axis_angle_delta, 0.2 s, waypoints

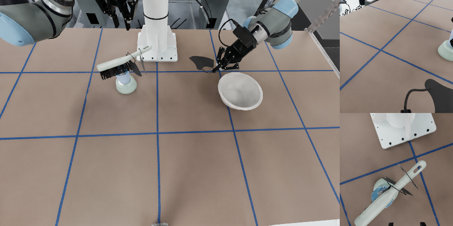R 309 -116 372, 0 0 -100, 34 94 0, 39. L 366 267 199, 28 -66 -70, -88 -47 9, 5. Camera 803 5 703, -41 7 -91, 6 100 5

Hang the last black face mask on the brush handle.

right position: 0.0 0.0 0.0; gripper: 4.0
left position: -2.2 -6.0 1.5; rotation: -0.18 -0.54 -0.82 26.5; gripper: 0.0
